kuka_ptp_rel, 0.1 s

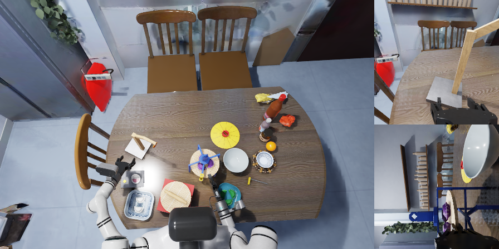R joints -35 127 -124 -59 -7 -58 91, 299 -123 118, 96 28 0, 0 0 -100, 7. L joints 3 -121 60 95 126 63 -130, 417 320 122, 78 -22 -59, -26 -97 3, 64. Camera 71 -10 1302, 42 -1 -91, -5 -100 -2

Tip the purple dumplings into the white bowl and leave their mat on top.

R: PTP_REL {A1 -1.79, A2 -1.16, A3 -0.66, A4 0.41, A5 -0.10, A6 -2.37, A7 0.05}
R: GRIP(0.0)
